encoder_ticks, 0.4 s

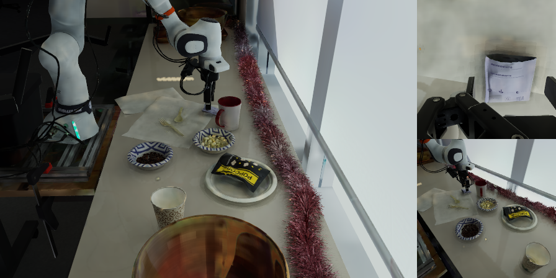R joints 1 16 11 -134 -8 150 29, 509 108 37, 0 0 -100, 19 98 0, 77. Camera 463 -1282 738, 2 85 -53, 100 -3 0
2057,2232,2169,524,1957,3758,2383,77

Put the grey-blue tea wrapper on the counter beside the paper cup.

2062,2274,2163,535,1943,3784,2395,52
